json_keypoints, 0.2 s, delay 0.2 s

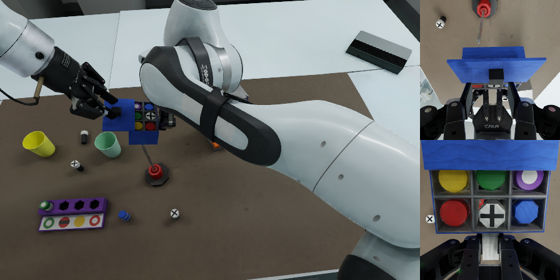R 534 92 268, -5 35 -94, 100 8 -2, 19. L 522 194 369, 1 -45 -89, 100 8 -3, 46. Camera 145 -5 810, 51 -5 -86, -10 -99 0
{"right": {"points": [539.3, 50.1, 380.6, 514.0, 90.5, 268.7, 553.2, 93.5, 267.9]}, "left": {"points": [521.6, 247.6, 476.6, 554.9, 196.6, 368.2, 489.6, 191.3, 370.4]}}

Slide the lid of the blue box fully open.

{"right": {"points": [539.0, 50.6, 380.7, 523.4, 91.8, 268.6, 543.4, 93.4, 268.2]}, "left": {"points": [531.0, 239.3, 462.8, 561.3, 190.1, 352.7, 496.7, 184.9, 356.4]}}
